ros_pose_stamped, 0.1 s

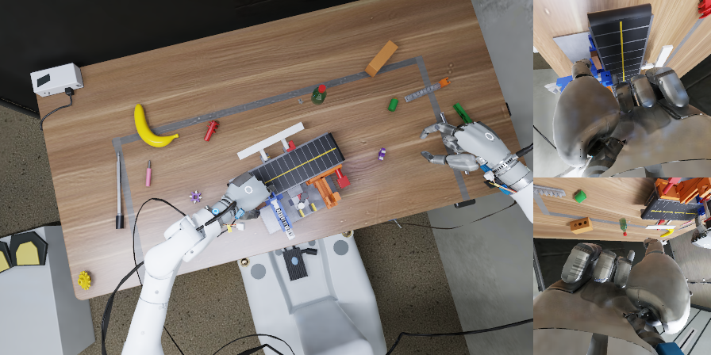R 462 -324 270, 25 55 -80, -97 20 -16, 29, tips -62 -145 230, -60 -182 229, -28 -145 132, -7 -147 129, 13 -153 122. L 448 98 122, 0 0 -100, 72 -70 0, 52, tips -73 137 219, -73 201 221, -33 152 123, -12 154 120, 8 159 113. Camera 404 98 1133, 10 -3 -99, -28 -96 0
right_pose: {position: {x: 0.4621, y: -0.3237, z: 0.2701}, orientation: {x: -0.617, y: 0.720, z: 0.135, w: 0.288}}
right_gripper: {position: 0.0295}
right_thumb: {thumb_x: -0.0623, thumb_y: -0.1448, thumb_z: 0.2298}
right_index: {index_x: -0.0601, index_y: -0.1824, index_z: 0.2295}
right_middle: {middle_x: -0.0282, middle_y: -0.1453, middle_z: 0.1319}
right_ring: {ring_x: -0.0071, ring_y: -0.1468, ring_z: 0.1290}
right_little: {little_x: 0.0127, little_y: -0.1528, little_z: 0.1219}
left_pose: {position: {x: 0.4480, y: 0.0981, z: 0.1222}, orientation: {x: -0.921, y: -0.389, z: 0.000, w: 0.000}}
left_gripper: {position: 0.0523}
left_thumb: {thumb_x: -0.0727, thumb_y: 0.1368, thumb_z: 0.2191}
left_index: {index_x: -0.0733, index_y: 0.2013, index_z: 0.2207}
left_middle: {middle_x: -0.0326, middle_y: 0.1517, middle_z: 0.1227}
left_ring: {ring_x: -0.0117, ring_y: 0.1537, ring_z: 0.1204}
left_little: {little_x: 0.0082, little_y: 0.1594, little_z: 0.1132}

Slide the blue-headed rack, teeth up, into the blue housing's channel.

right_pose: {position: {x: 0.4620, y: -0.3236, z: 0.2698}, orientation: {x: -0.616, y: 0.721, z: 0.135, w: 0.288}}
right_gripper: {position: 0.0315}
right_thumb: {thumb_x: -0.0624, thumb_y: -0.1450, thumb_z: 0.2298}
right_index: {index_x: -0.0597, index_y: -0.1815, index_z: 0.2293}
left_pose: {position: {x: 0.4462, y: 0.0976, z: 0.1221}, orientation: {x: -0.921, y: -0.388, z: 0.000, w: 0.000}}
left_gripper: {position: 0.0551}
left_thumb: {thumb_x: -0.0727, thumb_y: 0.1369, thumb_z: 0.2191}
left_index: {index_x: -0.0731, index_y: 0.2009, index_z: 0.2207}
left_middle: {middle_x: -0.0327, middle_y: 0.1518, middle_z: 0.1225}
